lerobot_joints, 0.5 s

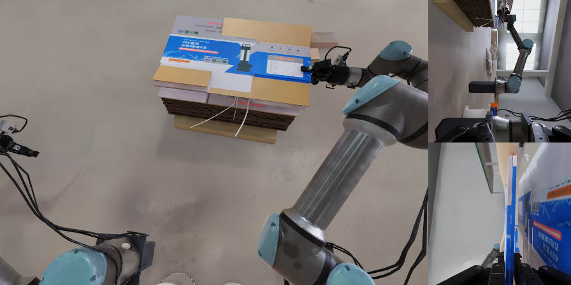R joints 56 -20 43 -18 -28 85, 729 -343 334, 10 99 4, 1 4 -100, 14. L joints 138 -23 49 -27 -119 -91, 342 688 311, -22 -98 -1, 0 -1 100, 40. Camera 124 -19 999, 38 4 -93, 5 -100 -2
{"right_j1.pos": 56.5, "right_j2.pos": -20.0, "right_j3.pos": 42.8, "right_j4.pos": -17.7, "right_j5.pos": -27.9, "right_j6.pos": 85.5, "right_grip.pos": 16, "left_j1.pos": 138.0, "left_j2.pos": -22.6, "left_j3.pos": 48.7, "left_j4.pos": -27.2, "left_j5.pos": -119.4, "left_j6.pos": -90.6, "left_grip.pos": 46}

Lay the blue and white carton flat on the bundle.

{"right_j1.pos": 56.5, "right_j2.pos": -20.2, "right_j3.pos": 45.5, "right_j4.pos": -22.5, "right_j5.pos": -27.4, "right_j6.pos": 87.8, "right_grip.pos": 0, "left_j1.pos": 138.0, "left_j2.pos": -22.6, "left_j3.pos": 48.7, "left_j4.pos": -27.2, "left_j5.pos": -119.4, "left_j6.pos": -90.6, "left_grip.pos": 46}
